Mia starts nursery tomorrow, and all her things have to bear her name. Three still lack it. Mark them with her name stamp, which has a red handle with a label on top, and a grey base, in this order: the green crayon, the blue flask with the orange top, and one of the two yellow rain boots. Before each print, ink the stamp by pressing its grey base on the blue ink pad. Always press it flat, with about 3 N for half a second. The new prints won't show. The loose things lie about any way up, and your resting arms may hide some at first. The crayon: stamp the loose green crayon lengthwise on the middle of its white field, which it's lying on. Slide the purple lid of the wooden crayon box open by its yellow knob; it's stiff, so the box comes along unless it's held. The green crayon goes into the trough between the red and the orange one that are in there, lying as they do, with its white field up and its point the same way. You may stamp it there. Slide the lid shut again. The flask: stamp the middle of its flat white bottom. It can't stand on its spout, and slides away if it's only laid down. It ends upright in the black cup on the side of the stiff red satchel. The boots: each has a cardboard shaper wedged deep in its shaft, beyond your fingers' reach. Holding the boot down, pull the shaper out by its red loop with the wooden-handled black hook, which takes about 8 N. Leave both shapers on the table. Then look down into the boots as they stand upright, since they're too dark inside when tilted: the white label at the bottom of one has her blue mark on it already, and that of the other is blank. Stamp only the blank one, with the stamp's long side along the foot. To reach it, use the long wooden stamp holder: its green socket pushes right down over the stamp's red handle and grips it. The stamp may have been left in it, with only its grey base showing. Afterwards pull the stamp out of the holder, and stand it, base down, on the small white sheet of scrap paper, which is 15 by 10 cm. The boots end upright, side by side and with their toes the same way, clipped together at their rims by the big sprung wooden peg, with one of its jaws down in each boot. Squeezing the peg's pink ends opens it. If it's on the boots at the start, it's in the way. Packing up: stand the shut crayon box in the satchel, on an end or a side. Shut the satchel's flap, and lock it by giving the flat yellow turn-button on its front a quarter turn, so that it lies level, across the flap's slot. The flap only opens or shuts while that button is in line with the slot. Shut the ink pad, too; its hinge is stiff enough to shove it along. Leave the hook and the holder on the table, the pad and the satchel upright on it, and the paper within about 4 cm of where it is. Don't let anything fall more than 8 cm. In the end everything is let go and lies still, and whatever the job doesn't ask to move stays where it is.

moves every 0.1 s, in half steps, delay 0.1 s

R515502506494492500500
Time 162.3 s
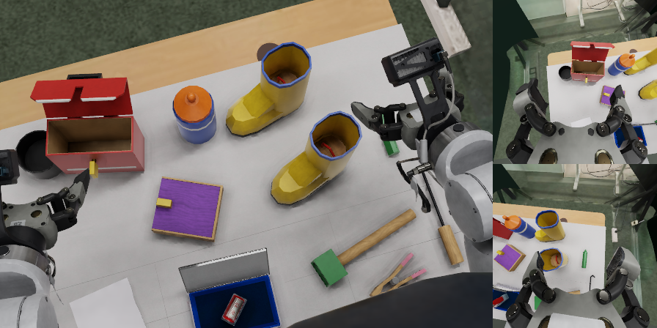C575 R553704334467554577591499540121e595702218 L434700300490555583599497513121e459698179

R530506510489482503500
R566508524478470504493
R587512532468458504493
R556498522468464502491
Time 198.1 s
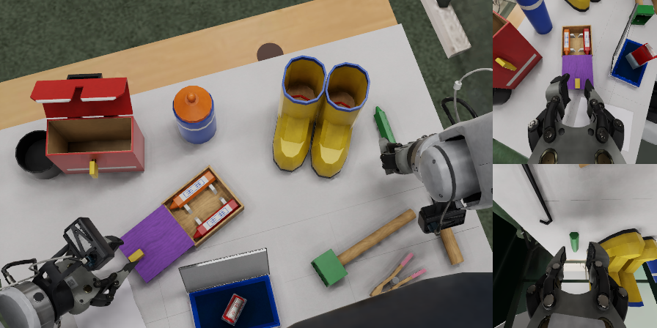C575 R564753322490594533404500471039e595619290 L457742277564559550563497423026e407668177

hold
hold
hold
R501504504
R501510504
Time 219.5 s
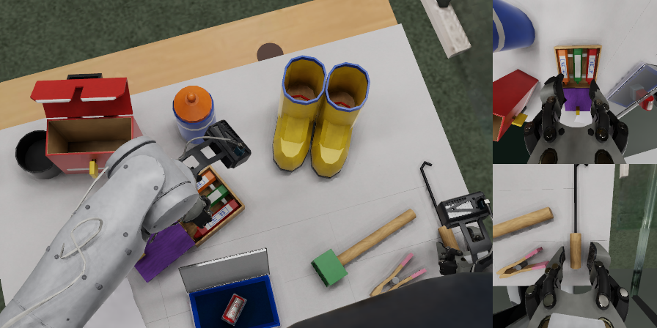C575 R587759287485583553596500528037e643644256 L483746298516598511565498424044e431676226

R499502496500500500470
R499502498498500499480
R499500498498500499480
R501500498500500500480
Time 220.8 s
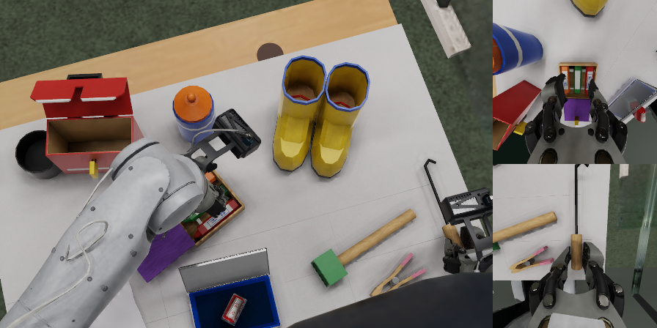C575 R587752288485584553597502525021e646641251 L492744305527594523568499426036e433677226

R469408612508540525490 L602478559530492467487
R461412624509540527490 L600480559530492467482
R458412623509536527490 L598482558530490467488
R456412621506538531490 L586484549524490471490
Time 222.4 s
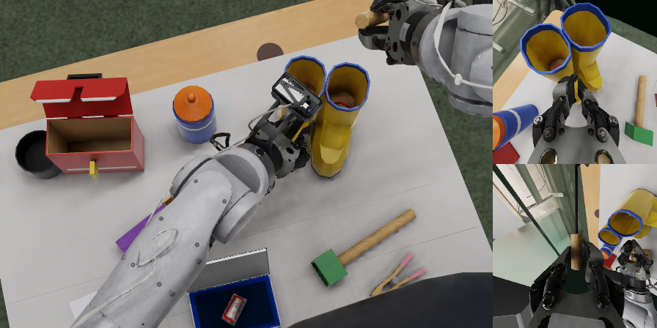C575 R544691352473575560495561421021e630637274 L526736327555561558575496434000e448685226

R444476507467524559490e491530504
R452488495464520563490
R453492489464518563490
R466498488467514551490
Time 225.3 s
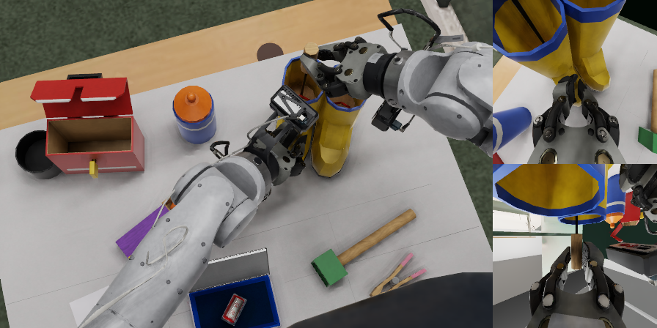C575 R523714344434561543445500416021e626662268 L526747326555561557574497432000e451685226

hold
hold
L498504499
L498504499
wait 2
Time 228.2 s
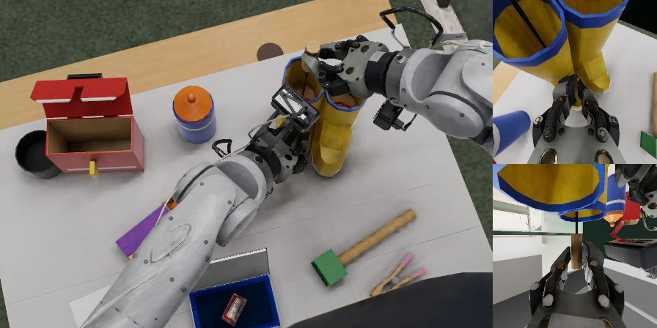C575 R524712344434561543445500416021e627661268 L527747328556559558573497432000e452685227

R501466502 L490520491
R501456502501500498490 L490520491
R501446504e502498499 L490520491
R496426505e502498499 L490520491
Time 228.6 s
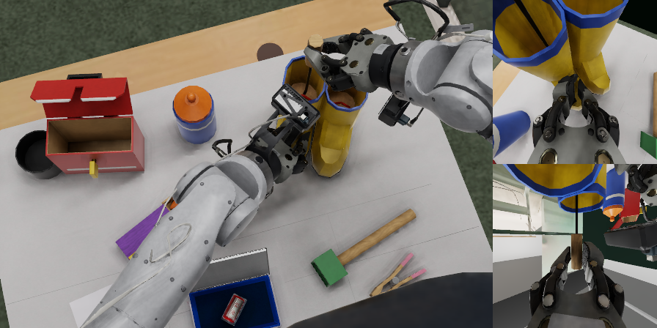C575 R524706344435563543445500416021e628659268 L527747328556559558573497432000e452685227

R497414503 L490522491
R496412501 L490522491
R499406504 L490524491
R499404504e493496509 L490522491
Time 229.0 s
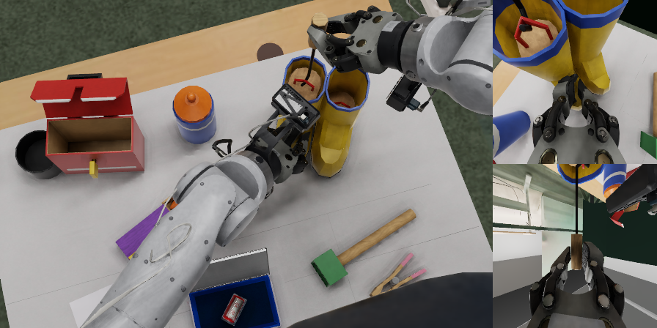C575 R524690344435563543445500416021e628657269 L527747328556559558573497432000e452685227

R499404504e487502509 L488520490495500505500
R495416503 L488520490495500505500
R494430500 L488522490
R496450501 L488522490
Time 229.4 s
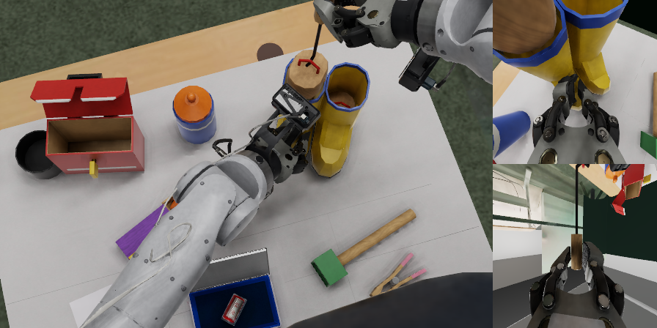C575 R524674345435562543445500417021e627656271 L527747328556559558573497432000e452685227

R496466499e484516506 L488524490
R496486499e487520503 L488524490
R494494498 L488524490
L488524490
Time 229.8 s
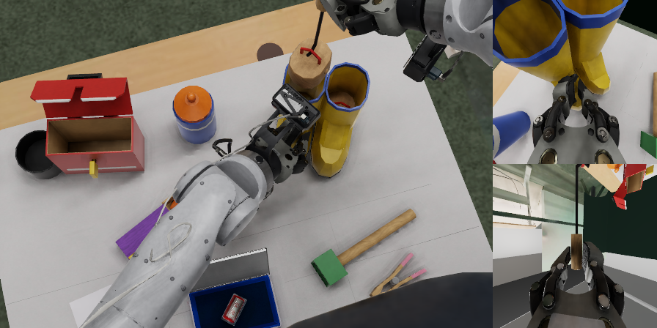C575 R524668345435562544445501417021e625657272 L527747328557559558573497432000e452685227

L488522490
L488522490
L488520490
L488518490
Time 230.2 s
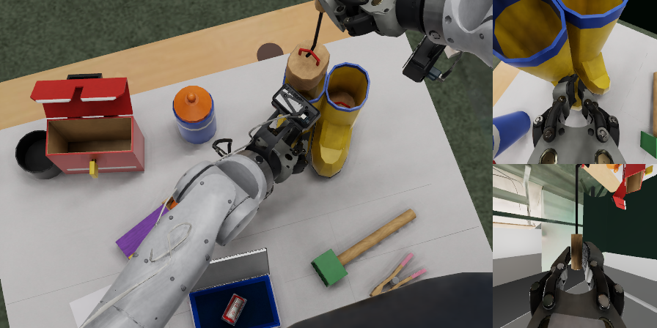C575 R524668345435562544445501417021e625657272 L527747328557559558573497432000e452685227

L488518490
L488518490
L488520490
R500500515502506499490 L490506491
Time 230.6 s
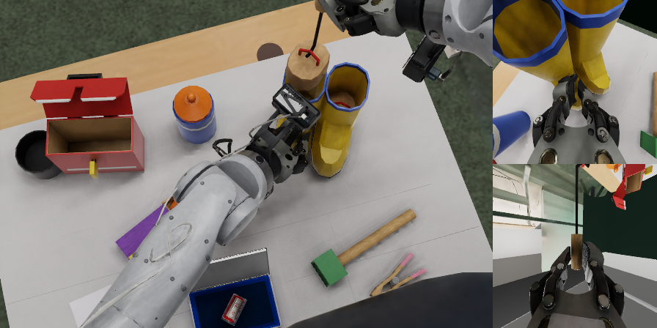C575 R524668345434562543445500416021e624658272 L527747328556559558573497432000e452685227

R502500532504512499490 L490492493
R505500564506522500490 L491470495
R509502588508532500490e457520521 L498448501
R522518587505536497490e458522517 L501450504
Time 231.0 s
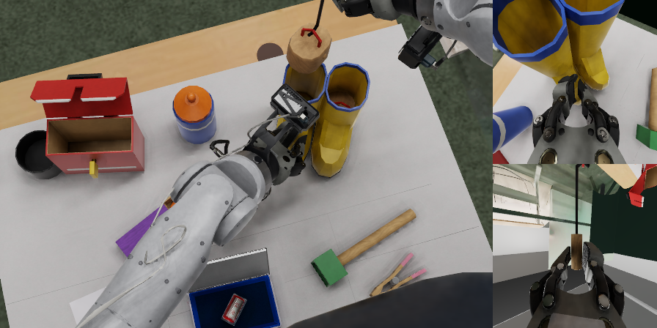C575 R526668358443560557432505426021e621659274 L526743326555562556573496432000e450685226

R529536574499536498490 L500464506
R549556555493534496490 L497482503
R558566539491530495490 L497488503
R566572518493522496490 L497494503
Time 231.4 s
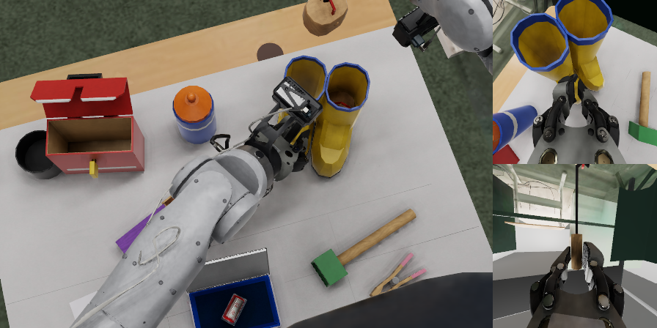C575 R534677370459563566417505444021e617662275 L526739326555562556573497432000e448684226

R569576505496518499490 L497496503
R574576489499514502490 L499496504
R573574477499508504490e550526441 L499496504
R571576474499506504490e546524440 L499496504
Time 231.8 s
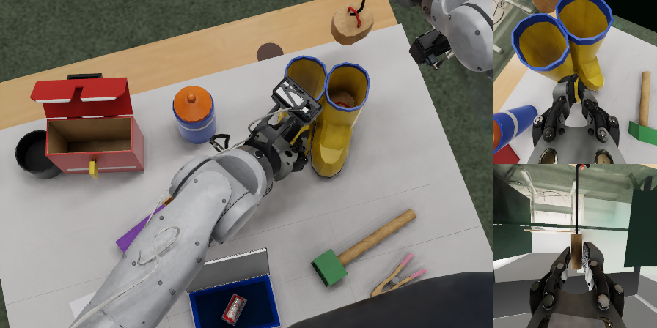C575 R546689370464563569412503452021e622665269 L526739326555562556573497432000e448684226

R565576476500506506490 L499494504
R542574483 L499494504
R524570488 L499496502
R508560494 L499496502
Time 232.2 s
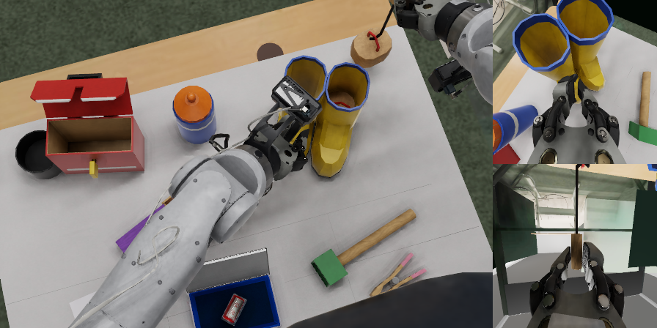C575 R556702366464561571411501454021e629668260 L526739326555562556573497432000e448684226

R503558497 L499496502
R499548498 L499496502
R501540498 L499496502
R504532499 L499496502
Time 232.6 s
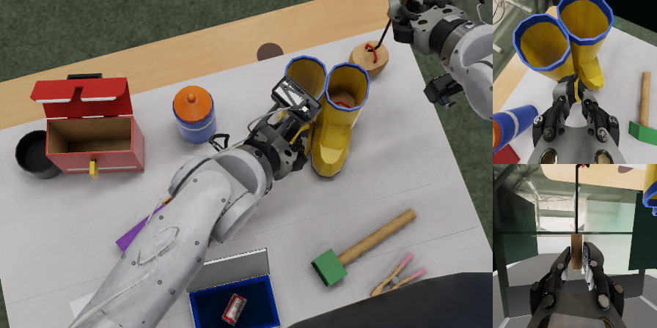C575 R556713366464561570411501455021e628671258 L526739326555561556573497432000e448684226

R508528502e493514494
R519518507e495510495
R528508512
R525476513
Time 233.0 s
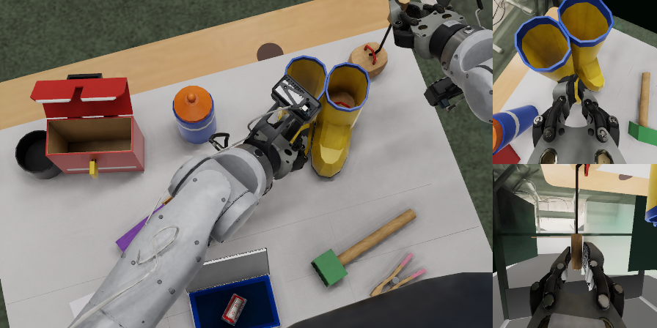C575 R558716367464562570411500454021e628672258 L526738327555561556573497432000e448684226

R520450510
R510434509
R507440506
R503458503
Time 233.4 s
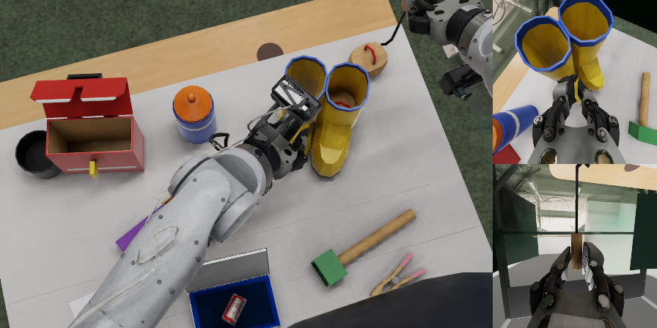C575 R562708369464562570411500454021e629670258 L526738327555561557573497432000e448684226

R501472502
R502488501
R500494500
hold
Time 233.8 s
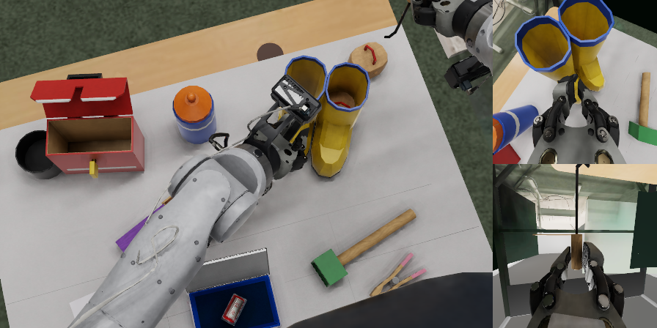C575 R562704369464562570411501454021e630668259 L526738327555561557573497432000e448684226

hold
R500482500 L520502489499500502500
R502468501 L537504477497502503500
R487434488502492501490 L571496474500506500500
R473410472502482501490 L587488485503506497500
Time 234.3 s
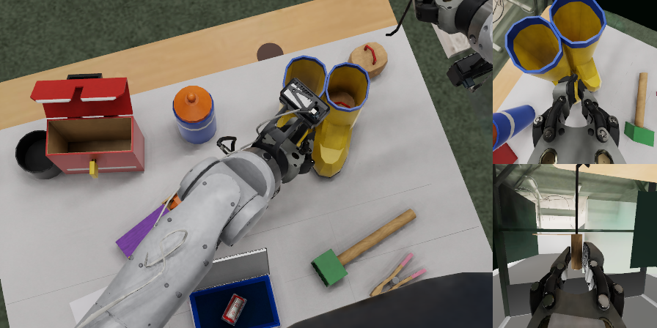C575 R561700368464562569411500454021e631667259 L530738325554563556573497432000e450685226

R443412443502462501490 L573488491
R426432421502450499490 L545494496501502498500
R428466422502452499490e504504495 L516498500
R438486431502456501490e493516494 L508502500
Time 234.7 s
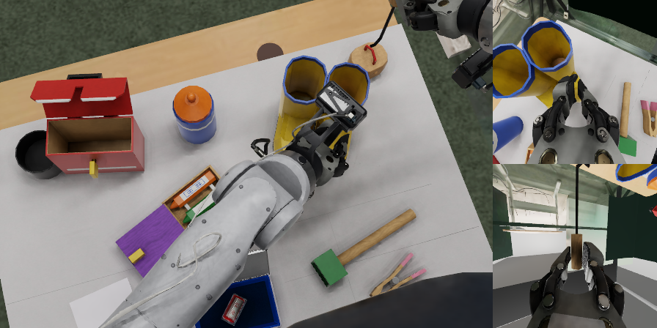C575 R550685355446562557428501431021e634663259 L541736323557561556572496431000e456685228

R455502452499470502490
R471506469499482502490
R485504486500492500490
R493504494
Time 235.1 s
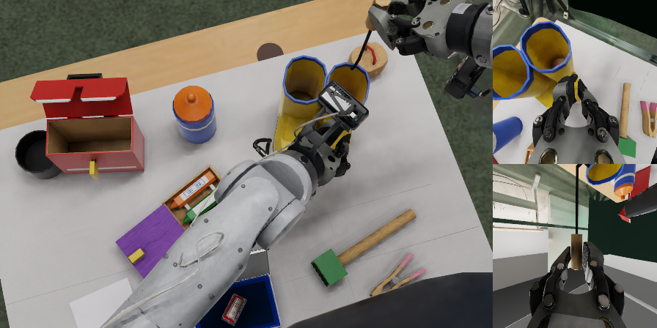C575 R542685347436561546442501418021e633665259 L542736323557561556572496431000e457685228

hold
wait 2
R499508498 L500508500500498500500
R497516497500496500490 L500518500
R497546495 L501536496500498500500
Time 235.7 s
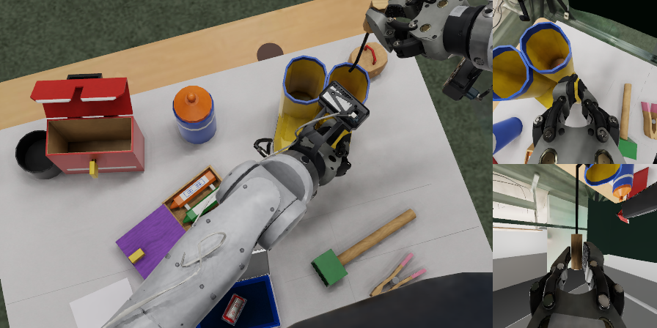C575 R542685346436561546443501418021e633665258 L542737324556561556572497431000e457685228

R501572498 L501550496500496500500
R502590494 L502544494
R501590496e488534482 L502532494
R501588496e484536483 L501518498
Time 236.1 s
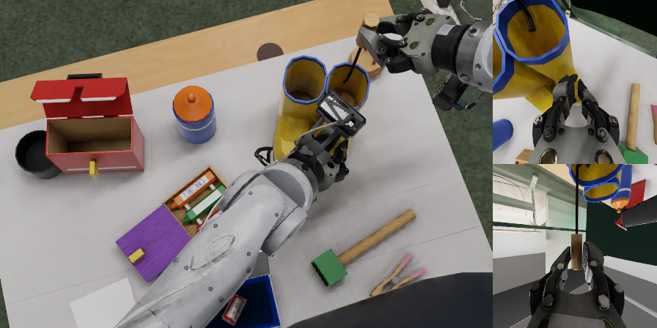C575 R542698346435561545444502417021e632668256 L542744324555560558574497433000e460686227

R501586496 L501514496
R499566489 L501506496
R497550481 L503504497
R495522480
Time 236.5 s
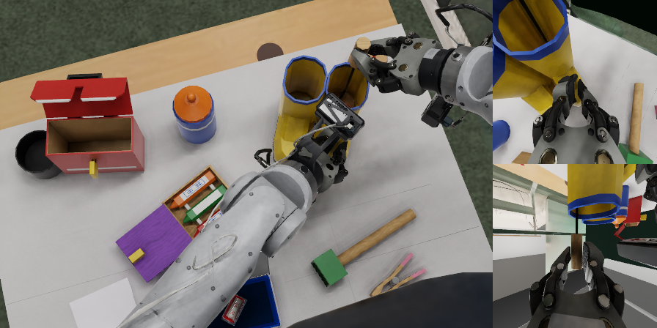C575 R541713345435561545444501417021e630673253 L542746324555560558574497433000e460686227

R496510478
R498502485
R501500490
hold
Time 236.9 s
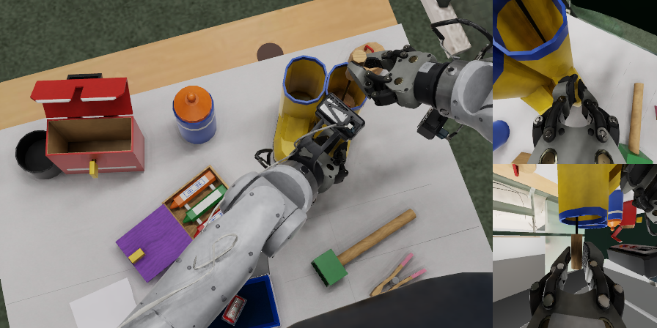C575 R540714341435562544444501417021e631673252 L542746323555560558574497433000e461686227

hold
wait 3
L500502500
hold
hold
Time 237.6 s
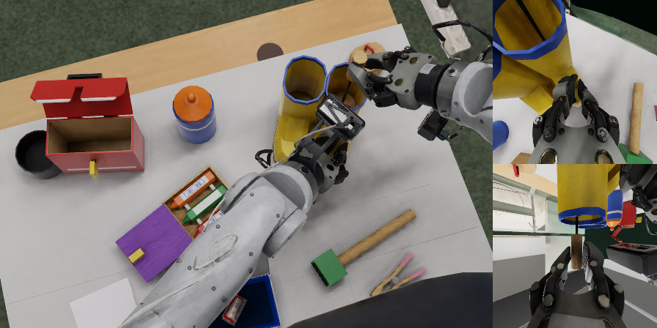C575 R541714341435562545444501417021e631673251 L542747323555560557574497433000e461686227

hold
L500514500
L500518500
L495518496
L491520495
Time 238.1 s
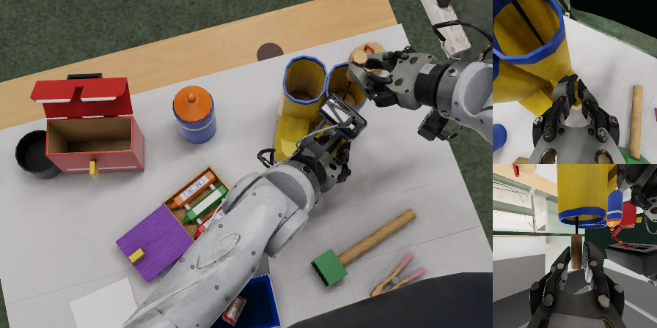C575 R541714341435562545444501417021e631673251 L544747324556559558574497432000e462686228

L489522495
L490522493
L488522492
L488522492
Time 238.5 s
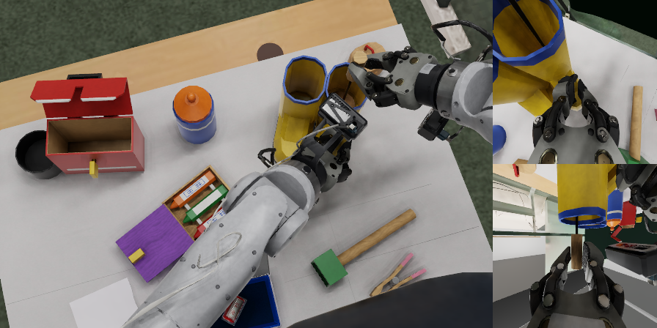C575 R541714341435562545444501417021e632673251 L544747324557558558573497432000e462686228

L488522492
L488522492
L488522492
L488522492
L488522492
L488522492
L488522492
L488522492
L488522492
L488522492
R499496502 L488522492
R499492502 L488524492
R501482502 L488524492
R501474502 L488522492495500503500
R501468502502498501490 L488522492495500505500
R501468502 L486522492495500505500
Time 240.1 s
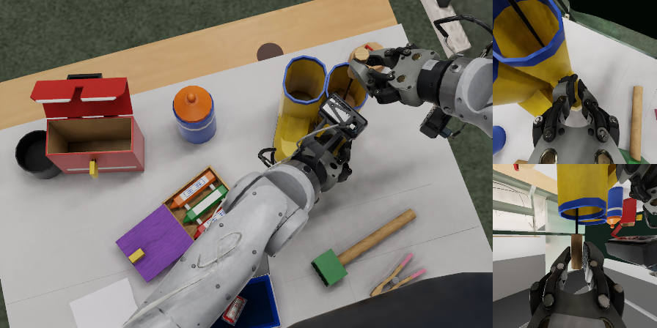C575 R541711341435562544444500417021e632672252 L544747324557558558573496432000e462686228

R503460503 L486522492495498505500
R501450502 L486522492495498503500
R500426506 L486524492
R498412506 L486524492
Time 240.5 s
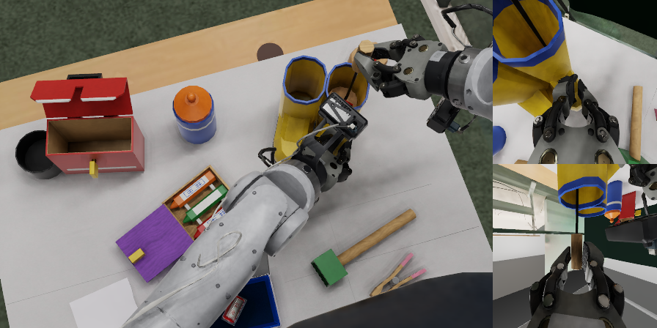C575 R541703341435562544444500417021e633670253 L544747324557558558573496432000e462686228

R501410504 L486526492495498505500
R499408504 L486526492495498505500
R501404504e488496520 L486524492495498505500
R501404504e483502522 L486524492495500505500
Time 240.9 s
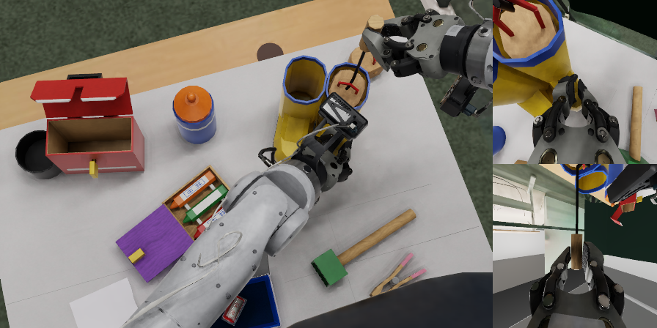C575 R541686341435562544445500417021e634666256 L544747324557558558573496432000e462686228

R497416503 L486524492495500505500
R495428503 L486524492495498505500
R497452503 L486524492496498505500
R497466503e480512511 L486524492496498505500
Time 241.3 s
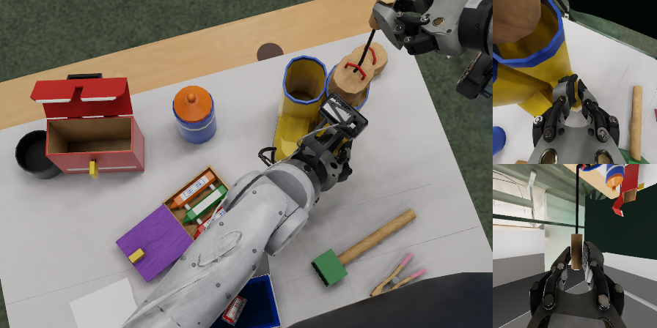C575 R541672342435562544444501417021e631666260 L544747324557558558573496432000e462686228

R499484502e484516506 L486522492495498503500
R496492501 L486522492495498503500
L486522492495498505500
L486522492495498505500
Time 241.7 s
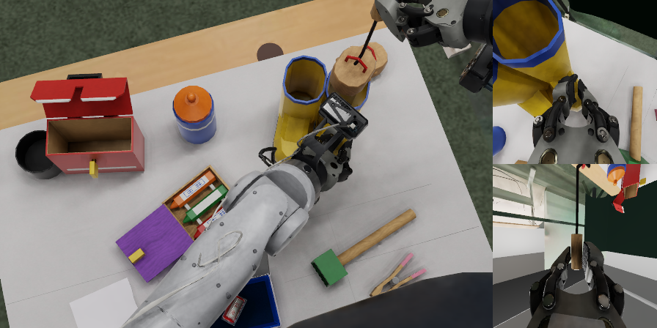C575 R541668342434561544444501417021e629667261 L544747325557558558573496432000e462686228

L486524492495498505500
L486524492
L486524492
L486524492
L486524492
R509500513505502495490 L486510492
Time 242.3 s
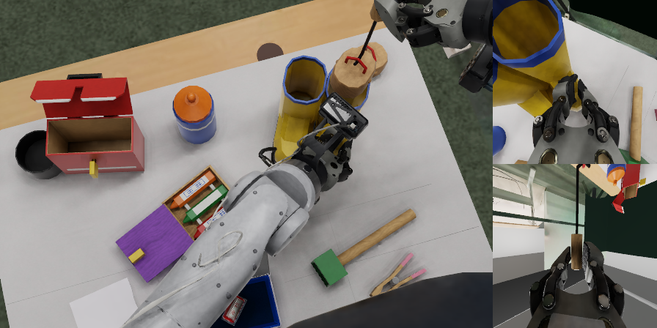C575 R541669342434561544445501417021e629667261 L544747325557558558573496432000e462686228

R518498526508504492490 L486496492
R541498547514510487490 L487474494
R560502560520514481490 L494452500
R566528524511514484490 L501452504
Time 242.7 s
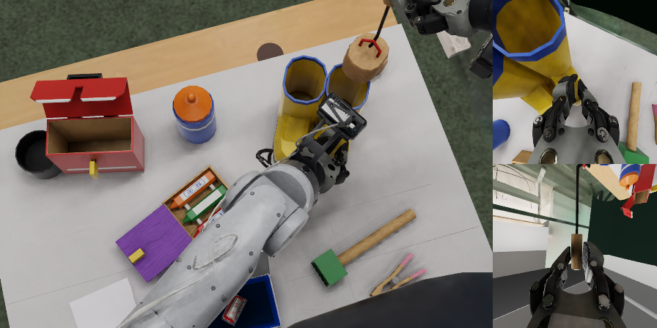C575 R547669349442562552441512420021e630666261 L543744323555562557574496432000e460686227

R563550482502510492490e542498445 L498466506
R556568453495504496490e551496427 L495484505
R548572441492500500490 L495492505
R536572431493496504490 L495496503
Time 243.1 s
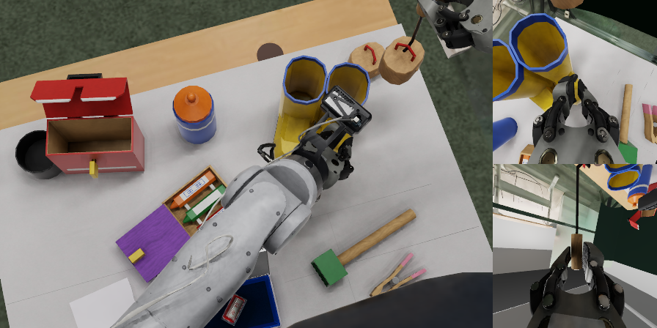C575 R558678346447563556437516424021e637665251 L543739323555561557573496432000e459686227

R529572425492492506490 L495498503
R524574422489490509490 L497498503
R521572423489490511490e503534416 L497498503
R519572431489492511490e493540421 L495498503
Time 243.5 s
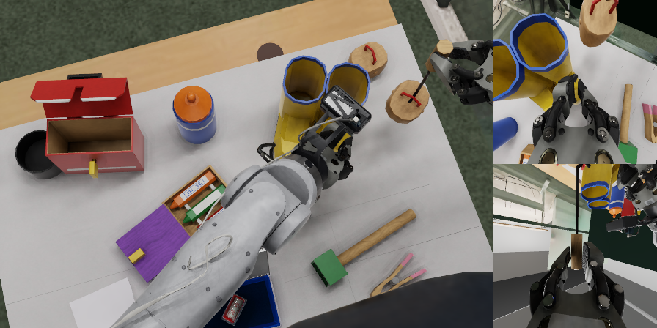C575 R563691332440563550442509419021e644664236 L543739323555561557573496432000e458686227

R515570440491494510490 L497498503
R508564463494498507490 L497498503
R505560483 L497498503
R502554494 L497498503
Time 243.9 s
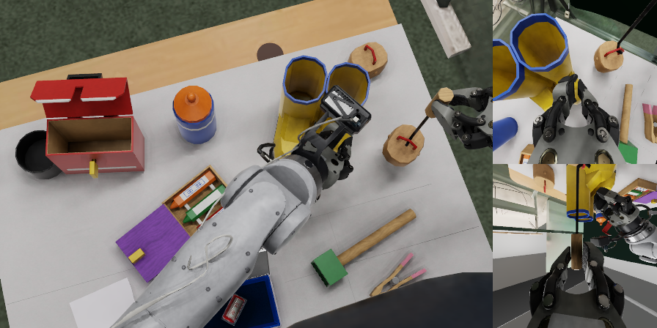C575 R566704322435561545445502417021e642670224 L543739323555561557573496432000e458686227

R499550496 L497498503
R499540498 L497498503
R498532499
R501524504
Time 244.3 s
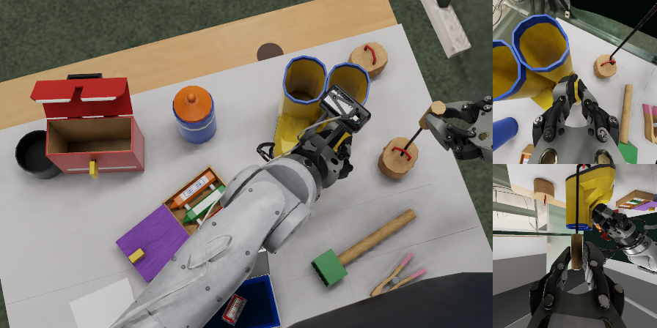C575 R566713322435562545444501417021e641673222 L543739323555561557574496432000e458686228

R504522509
R511510520
R515502527
R514470525
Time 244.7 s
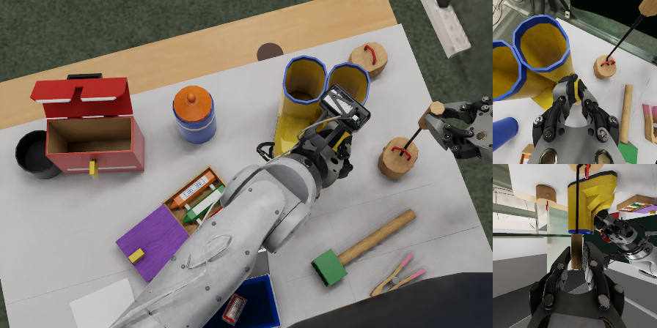C575 R568717324435562544444501417021e640673224 L543739324555561557574496433000e458686228

R508446517
R505436514
R502442509
R501458504
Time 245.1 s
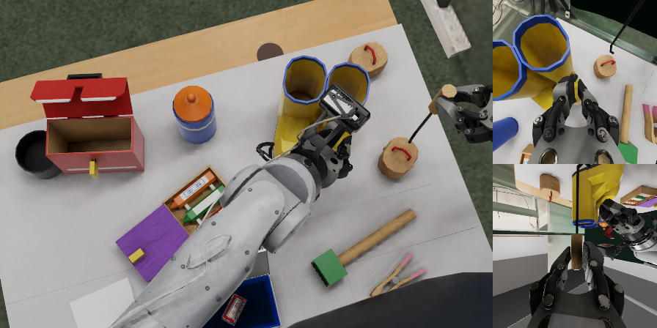C575 R569707327435562544444500417021e642671227 L543739324555561557574496433000e458685228

R499472502
R499488502
R499494502
hold
